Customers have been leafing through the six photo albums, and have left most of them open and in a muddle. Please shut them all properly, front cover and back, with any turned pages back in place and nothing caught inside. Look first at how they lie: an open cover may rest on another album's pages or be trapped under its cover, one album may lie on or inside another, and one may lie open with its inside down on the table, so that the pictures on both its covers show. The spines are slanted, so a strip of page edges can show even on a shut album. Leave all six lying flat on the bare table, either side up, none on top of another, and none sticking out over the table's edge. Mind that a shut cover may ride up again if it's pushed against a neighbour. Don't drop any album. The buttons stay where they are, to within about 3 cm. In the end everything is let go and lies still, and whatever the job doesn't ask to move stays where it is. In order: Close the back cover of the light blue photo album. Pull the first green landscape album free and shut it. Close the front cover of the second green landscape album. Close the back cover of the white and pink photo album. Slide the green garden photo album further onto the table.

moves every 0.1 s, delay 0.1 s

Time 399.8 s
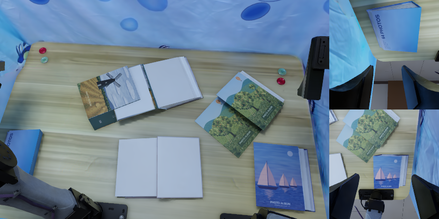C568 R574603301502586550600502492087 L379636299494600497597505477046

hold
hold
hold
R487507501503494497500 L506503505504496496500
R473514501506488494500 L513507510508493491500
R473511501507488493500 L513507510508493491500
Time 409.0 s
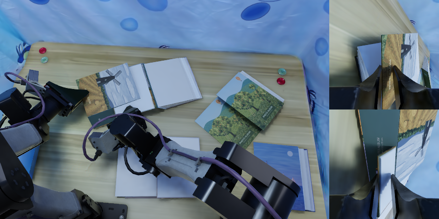C568 R465668318446556563481420556019 L430664333540537584556418509017

R506507497498500497490 L495497504503499503490
R506507497498500497490 L495498503502499503490
R506507497498501497490 L495498503502499503490
R506506497498501497490 L495498503502499503490
R506506498498501497490 L495498503502499502490
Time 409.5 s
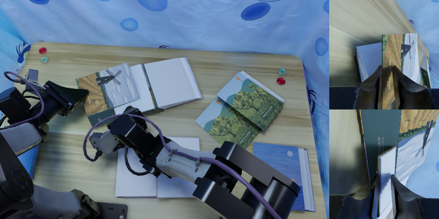C568 R465669318446556563481419556019 L430663333541536584556418508016

R505506498498501497490 L495499503502499502490
R505505498498501498490 L495499503
R505505498498501498490 L496499503
R505504499498501498490 L497499503
R505504499 L497499503
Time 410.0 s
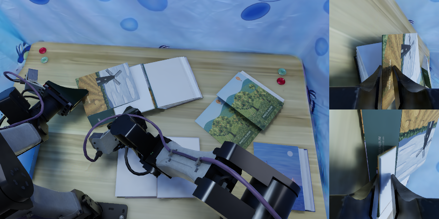C568 R465669317446556562481419556019 L430663333541536584557418507016

R505504499499501498490 L497499502
R505504499 L497500502
R505504499 L497500502
R505504499 L497500502
R504504499 L497501502
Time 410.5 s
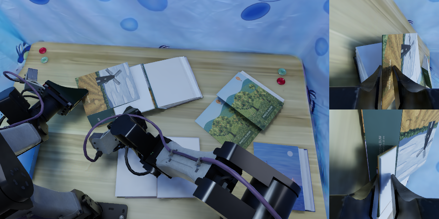C568 R465669317446556562481419556018 L430662333541535584557418506016

R504504499 L497501502
R504504499 L497501502
R504504499 L498501501
R504505499 L498501501
R503504499 L498501501
R503504499 L498501501
R503504499 L498501501
R503504500 L498501501
R503504500 L498501501
R503504500 L498501501
R503504500 L498501501
R503504500
R503504500
R502504499
R502504499
R502504500
R502503500 L495500500
R502502499 L491500499
R502502499 L484500497
R502502500 L478500495
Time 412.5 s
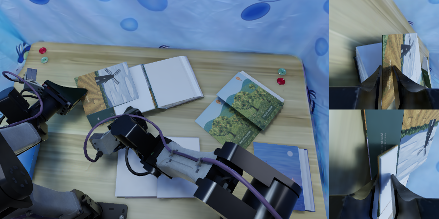C568 R465669317446557562480420556018 L428663334541535584556418507016

R503501500 L474499493
R503502501 L475499492
R503502501 L479501489500503501490
R502502501 L483503487499505501490
R502503500 L485504486499506500490
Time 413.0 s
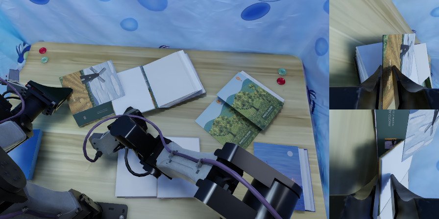C568 R465668317446556563482420556017 L416661334536535587557418509015

R502503500 L485505485500506500490
R501503500 L493506486500506499490
R501503500 L496506485500506500490
R501503500 L497505486500507500490
R500502500 L498505487500507500490
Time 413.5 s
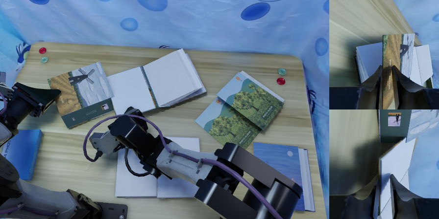C568 R466668317447557563482420557016 L408661332534536587557419511015

R499502499 L502506487500507499490
R499502499 L506507487500507498490
R494496501 L510509487499508497490
R486488503503498506490 L514511486498509495490
R486488502502498506490 L514511486498509495490
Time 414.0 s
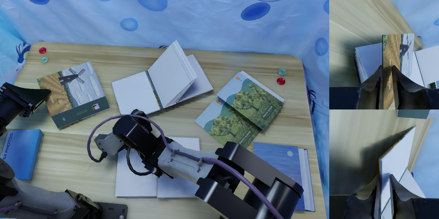C568 R470672316452562562477423559015 L401659332532536588560421510015

R486488502502498506490 L514511485499509495490
R486488502502498506490 L517511486499509495490
R487489502502498506490 L520511487499509495490
R488490502502498505490 L523511488499509496490
R488490502502498505490 L524511488499509495490
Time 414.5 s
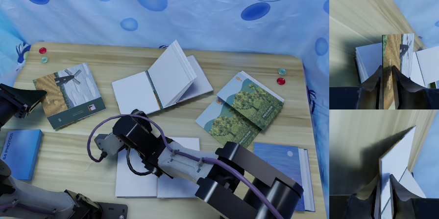C568 R469672316452562562477423559015 L398660331532536588560421511015

R489490502502498504490 L524511488499509495490
R489491502502498504490 L524511488499509495490
R491492502502498503490 L523511488499509496490
R493494501502498503490 L523511488499508495490
R494496500502498502490 L522511489498507496490
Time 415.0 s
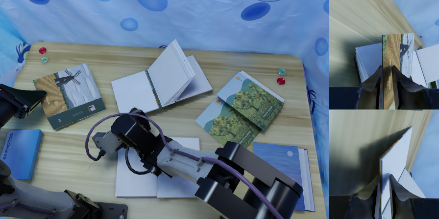C568 R468670317451561563479422559013 L398660331533535588560421509015

R495496500 L520510491498506495490
R497498500 L516509492497504496490
R498499499 L510506495498502496490
R498501499 L505503498
R499501498
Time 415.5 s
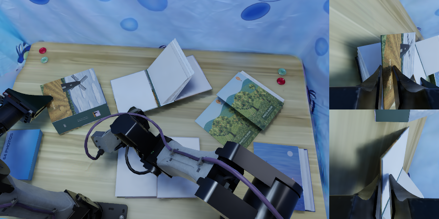C568 R467669318449558564481421558012 L402663328539535585558419507016

R499502498 L500499502
R499502498 L499498502
R499502498 L499498502
R500502498 L499498502
R499502498 L499498502
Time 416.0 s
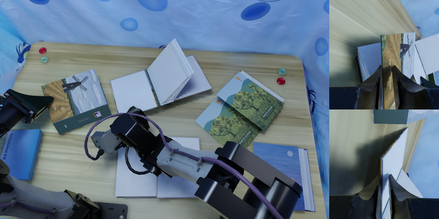C568 R467669318449558564480420557012 L403663327539535585557418507016

R500502498 L499498502
R500502498 L499498502
R500502498 L499498502
R500502498 L499498502
R500502498499499500514 L501499502500499500506
R500502498 L502499503
L502500503500499501514
R505496504502504499493 L502499504501500501506
R507494506503505499495 L501496503502500499514
R507494506503505499500 L499493501503500497508
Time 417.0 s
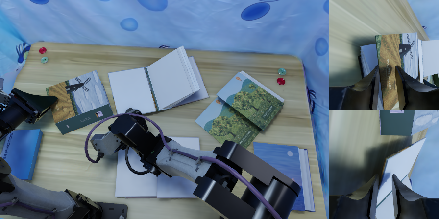C568 R465671316446560559478422559020 L404666328537539584560421510026

R506494506503505499505 L496491491503500496508
R506494507502505499500 L493490481503501495500
R506493508503505499510 L492485474502501494500
R504492508502504500507 L490480469501500493500
R502491508502503500500 L493480476500500493500
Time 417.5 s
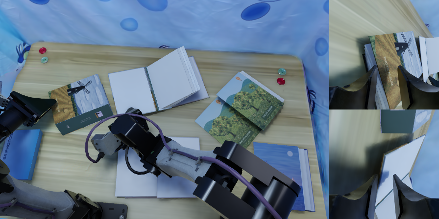C568 R466671317447560560478422559027 L402667324536539585563423509033

R501491507502503501508 L497468487503501494500
R500490508502502501508 L499459495505502494500
R500489508502502501505 L498455496506501494500
R499489508502502502500 L497454497506500494500
R498488508502502502500 L498457497506499494500
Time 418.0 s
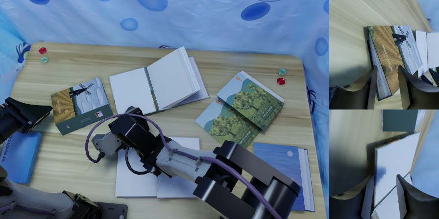C568 R467672316448561560477423559037 L401666320537542583563423511033

R498488508502502502500 L499459498506499493500
R497488508502502502500 L499460498506499493500
R498489507502502502500 L497460498506499493500
R500492505 L497459498506499494500
R501496503 L497461499507499494500
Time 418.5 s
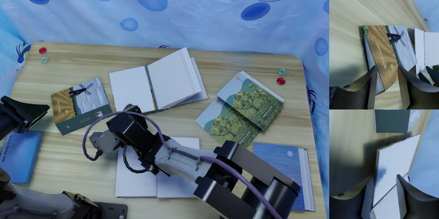C568 R466670318448560561478422558037 L401662319537542582562423512033

R501497502 L498464499507499494500
R501497502 L499467500507499494500
R500497501 L498468500507499494500
R500497500 L498468500507499494500
R499497500 L498468500507499494500
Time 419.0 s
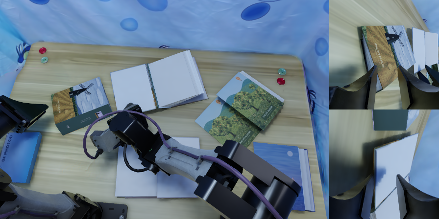C568 R466669318449560562479422558037 L400660318537542583562423511033

R499497499 L499471501506500494500
R499497499 L502479501504500494500
R499498499 L504490500502501495500
R499498499 L504497499500500496500
R499498499 L502499499
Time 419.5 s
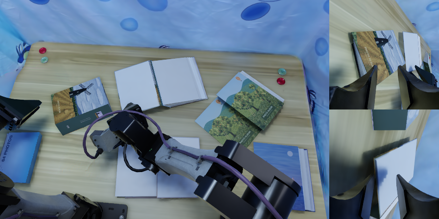C568 R466669319449560562479422558037 L400652319538536585559420507033

R499498499
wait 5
L499502500
L499502500
R499502503501498499500 L508491498497503507507
R498504506501497499500 L518479496494505513507
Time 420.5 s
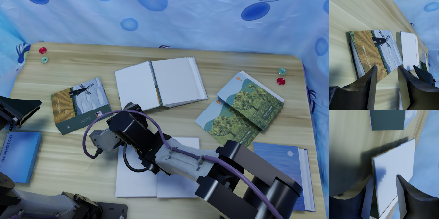C568 R466669319449559562480421558037 L400652318539536585558419508035

R498504506501497499500 L517480497494505513505
R497505509502496498500 L520476498493507517507
R496507511503496497500 L522479496490508517507
R496507510503496497500 L518488496490506513500
R498504509501503502500 L519483494490507516508
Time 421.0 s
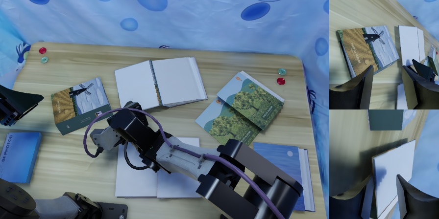C568 R466668320447559561479421558037 L407641318537546581572430507046

R499502507498509507500 L521482493488507517507
R499502506498509507500 L517487494490505514500
R500498506497513510500 L519482494490506517507
R501495506496516513500 L519481491488506518507
R502495506498515511500 L513486493490505515505
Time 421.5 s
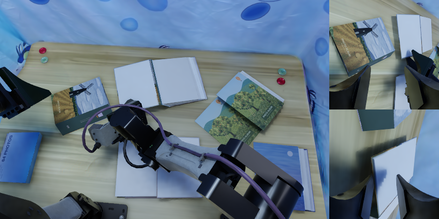C568 R466667321448557563489422561037 L415632316534559573583445507058

R502492506497516512500 L516481493490506518508
R502488505497518514500 L517481491488505519507
R500488504498515512500 L512485493490504516500
R502486504498516513500 L515481493490505518507
R504485503497518514500 L514480490488504519507
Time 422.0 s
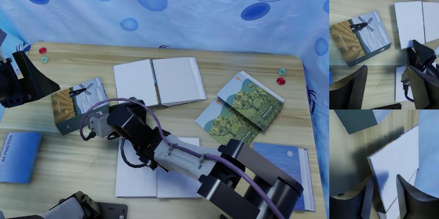C568 R467665322452554569511425566037 L424621315528571565593462502068

R504486503498515512500 L509485493490503517505
R504485503497516513500 L512482493490504518508
R506486503496518514500 L512484491487502519507
R505489502497515510500 L507486493489501516500
R506488502497516512500 L509484495489502517507
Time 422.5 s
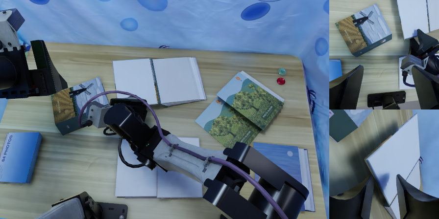C568 R468661323456550575534432565037 L433610313518580558598482494080

R507488501496518513500 L508487493486500519507
R506491501497515510500 L506490497488500517505
R507489502497517512500 L501498497491499512500
R509489501496518513500 L490508496492495508500
R511487501495521515500 L489509500494495506500
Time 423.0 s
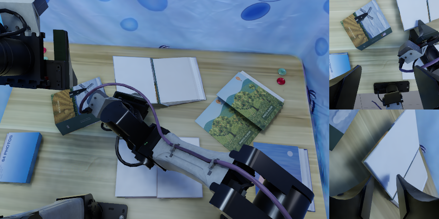C568 R470658323463549579554442561037 L439603311509586551599496489086

R512485502494522516500 L491507505496497505500
R513486502494523517500 L492506506497498504500
R514488501494523517500 L494505506498498503500
R516491501494524517500 L497501504
R517492501494524517500 L499499503
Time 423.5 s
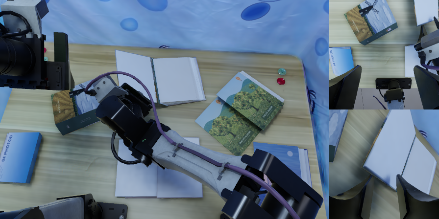C568 R472653323472548583577460549037 L437605311505589546600499492086

R517491502494524517500 L500498502
R519491503494524517500 L500499502
R519487514495519512500 L501499502
R518484523497514507500 L501499502
R515487522499510503500 L501500502
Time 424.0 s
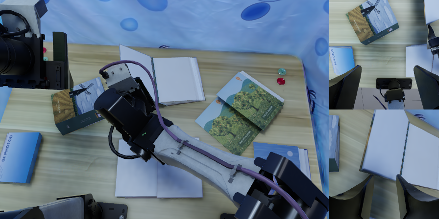C568 R476648324481550585593481532037 L436605311503588547600500493086

R513493520499506500489
R510501515498503498489
R510502516498501497492
R509504516498501496500
R506507513497500495500
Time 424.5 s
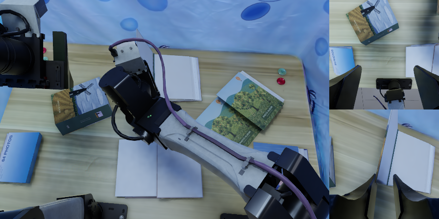C568 R480641332485547587596487524026 L436605311503588547600500493086

R503509509497498495500
R504513506497498494490
R507516505496498493490
R509515505496498493494
R509514505496498493500
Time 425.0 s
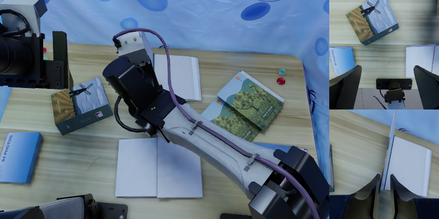C568 R481639335485547587596488524016 L436605311503588547600500493086

R507513503497498494493
R504512501497498494493
R502512500498498494500
R502512500498499495500
R502512500498499495500
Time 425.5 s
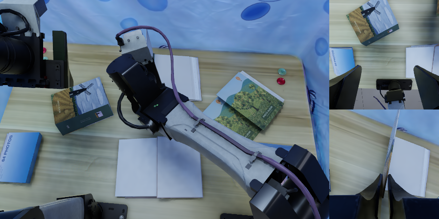C568 R482639336485548586596487524009 L436605312503588547600500493086

R502511500498499495500
R502511500498499495492
R502511500498499496492
R501511501498499496500
R498509500
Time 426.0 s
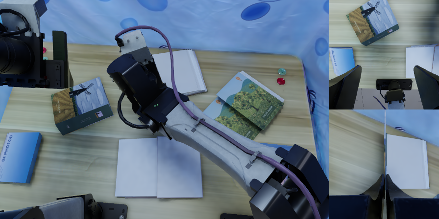C568 R483640336486549586596484524002 L436605312503588547600500493086

R499509500
R499509500
R500508500
R501506500
R502503500
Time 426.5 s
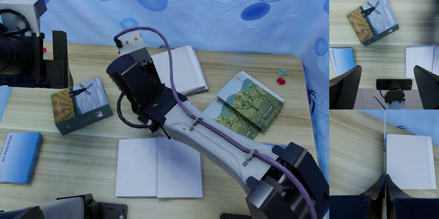C568 R482641336485550585595484526002 L436605312503588547600500493086

R503501500
R504500500
R504500500
R504500500
R504500500
R504500500
R504500500
R503500500
R503500500
R503500500
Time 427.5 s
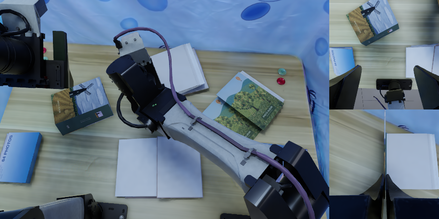C568 R482642336485550585595484527002 L436605312503588547600500493086

R503500500
hold
hold
hold
hold
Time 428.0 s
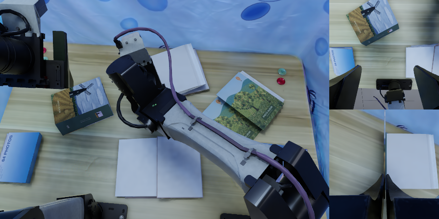C568 R483642336486550585595483526002 L436605312503588547600500493086

R501493500498500508499
R502485500496499515499
R503484499494499523499
R504483498493499528499
R501485495493498531499
R496489492493497533499
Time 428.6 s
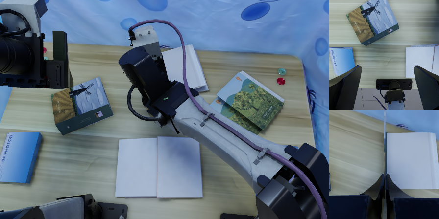C568 R487640338482552584597497523002 L436605312503588547600500493086

R490494490493495534499
R486496489493494536499
R483498488493493536499
R480497487493493537499
R478496486493492538499
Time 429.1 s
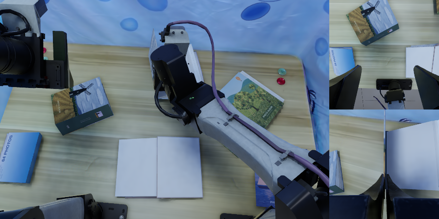C568 R492644339471551581595527517002 L436605312503588547600500493086

R476494486494492539499
R473491487496491539499
R471486488498491539499
R470485489500491537499
R468486489501490535499
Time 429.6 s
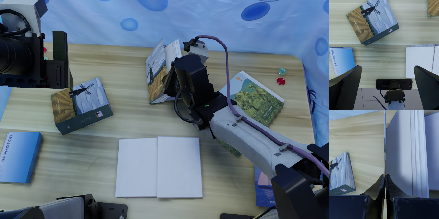C568 R494652337461548579583555508002 L436605312503588547600500493086

R467482489502488528515
R468478491503488523515
R471473494505489518512
R475472497506491516500
R478474497506492514500
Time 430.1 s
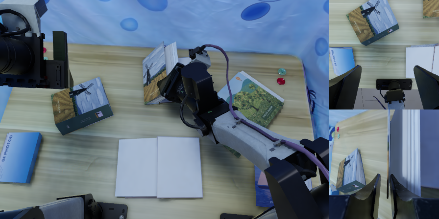C568 R491655335452544576573568507016 L436605312503588547600500493086

R480475498506493513500
R483480498507492513515
R487486499507493514515
R492494500507492518523
R496500501507491522515
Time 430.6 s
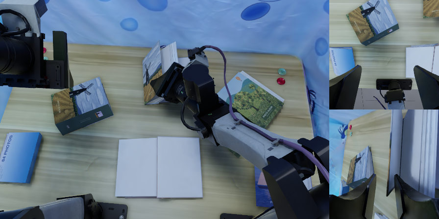C568 R488653334444537574565575512033 L436605312503588547600500493086

R507491505507493519511
R515477507508494515500
R517462509510495511500
R517460508511495508500
R514463505510495506500
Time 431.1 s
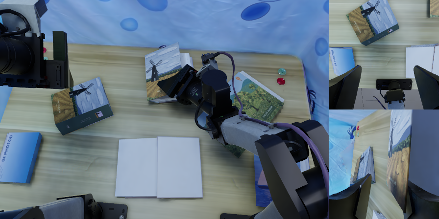C568 R495657336437530572553584511046 L436605312503588547600500493086

R507464502510495505500
R511459499509495504500
R517454496509496503500
R515458497508497502500
R507469496507497501500
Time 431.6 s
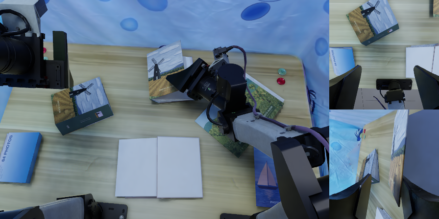C568 R501650337435525572548586514046 L436605312503588547600500493086

R499483495505496500500
R498489495504496499500
R498488496504497500500
R498488496504497499500
R498488496504497499500
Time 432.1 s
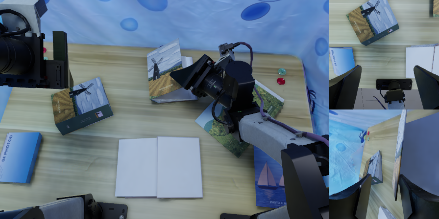C568 R503647337435523572548587516046 L436605312503588547600500493086

R499489498504498500500
R500492499503499500500
R500497501
R500498501
R500498501
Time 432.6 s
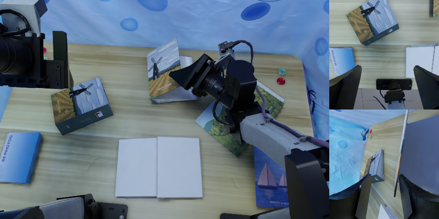C568 R502644336433521571548586519046 L436605312503588547600500493086

R500498501
R500498501
R501498501
R501498502
R500498501
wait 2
R501499501
R497504506498502498494
R494510510494503495494
R490515514491503493489
R488520517489504491492
R489529517486504490489
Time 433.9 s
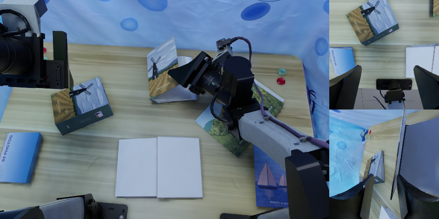C568 R500643338434523571549585518036 L436605312503588547600500493086

R491540516483505489493
R496540511484504490487
R500536505488503492490
R503531502491502494486
R503528501493502496491
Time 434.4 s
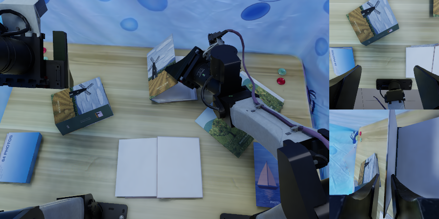C568 R498647342439534571556582509017 L436605312503588547600500493086

R503527501493501497485
R504528501493501497490
R495525498493500499500
R486520495495500501500
R479518493495500503500
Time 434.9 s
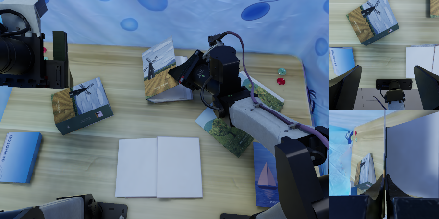C568 R499650342440537571558581506002 L436605312503588547600500493086

R473518491495499504500
R472516493496500506499
R472517493496500506499
R473517493496500507499
R472517493496500507499
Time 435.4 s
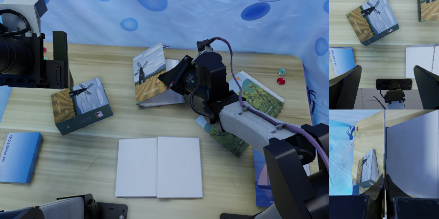C568 R490652339438536569556583507002 L436605312503588547600500493086

R480516495496501505514
R487515497496501504512
R494515499496501503510
R497517500496501501500
R497518500496501501500
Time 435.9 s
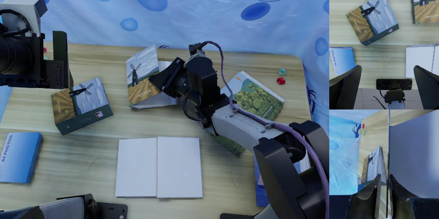C568 R485651337435533569552585508014 L436605312503588547600500493086

R498518500496501500500
R498517499496501502515
R499512498497501503515
R500505498500500508527
R501499499502499512518
